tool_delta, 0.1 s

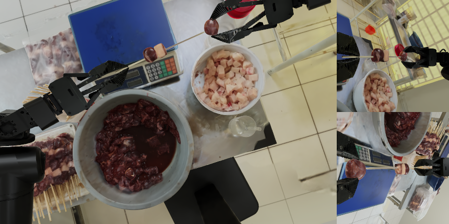R 103 451 243, -85 51 -13, -38 -42 83, 31. L -119 448 140, 77 35 54, 38 42 -82, 3. Camera 735, -2 100 7, 100 2 0

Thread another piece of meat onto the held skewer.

R509499512500500500497 L500500500500500500497
